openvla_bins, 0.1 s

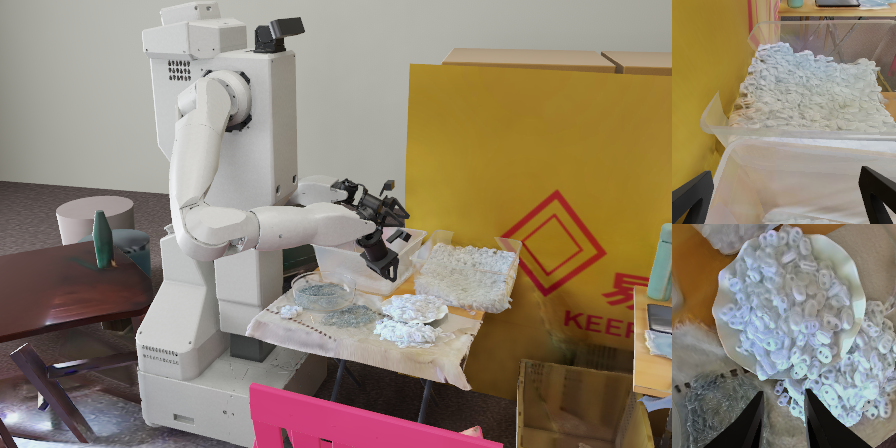R 151 148 1813, 40 73 56, 52 32 -79, 25. L 221 -13 2141, 88 45 -16, -33 33 -88, 89. Camera 902, 0 -94 -34

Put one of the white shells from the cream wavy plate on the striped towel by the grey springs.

136 130 136 127 124 129 70 128 128 128 128 128 128 253
